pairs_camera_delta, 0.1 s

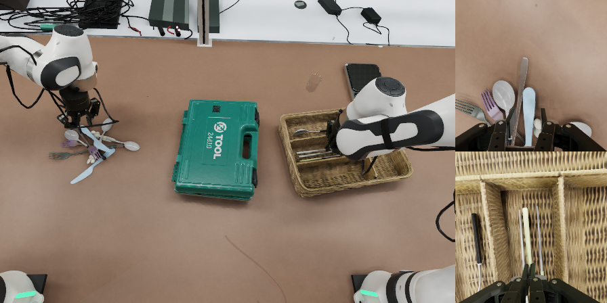R 347 -12 986, -7 45 89, 18 88 -44, 5. L -491 -85 988, -19 58 79, 63 -55 56, 39. Camera 903, 6 -45 -89

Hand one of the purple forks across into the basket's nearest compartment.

R: position x=+0 y=+0 z=+3 rotation rx=+0.0 ry=+0.2 rz=-0.1 grip=-5 | L: position x=+0 y=+2 z=+4 rotation rx=+0.4 ry=+0.1 rz=+0.0 grip=-1
